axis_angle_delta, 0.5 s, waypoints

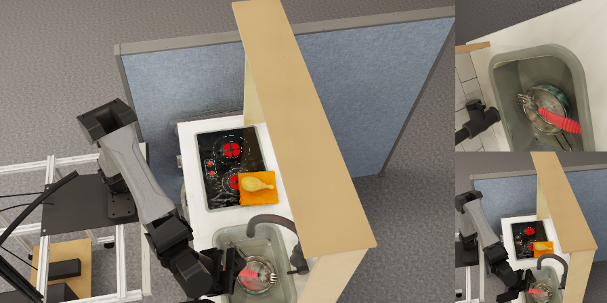R 257 -300 148, 59 -12 -80, -77 21 -61, 66. Camera 189 -686 1124, 9 58 -81, 99 -17 -1

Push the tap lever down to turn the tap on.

position: 0.8 -0.2 1.9; rotation: -0.42 -0.89 0.17 3.5; gripper: 6.6
